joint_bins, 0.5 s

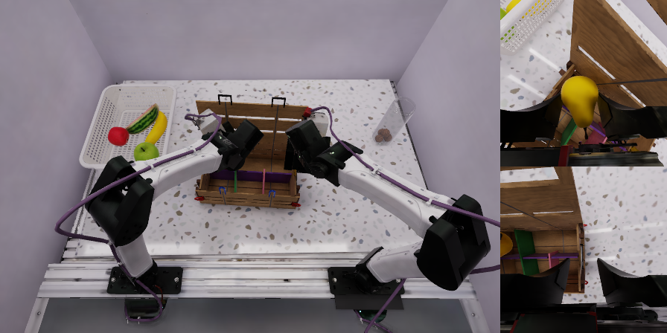R joints 38 82 61 -34 25 35, 305 -135 137, 67 -2 -74, -8 -100 -4, 60. L joints -43 103 74 -38 -47 -74, 359 104 109, 70 35 -62, 57 -80 19, 71. Camera -118 14 850, 50 0 -87, 0 -100 0

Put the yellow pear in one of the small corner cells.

85 98 92 168 109 100 255 128 129 119 137 128 128 88
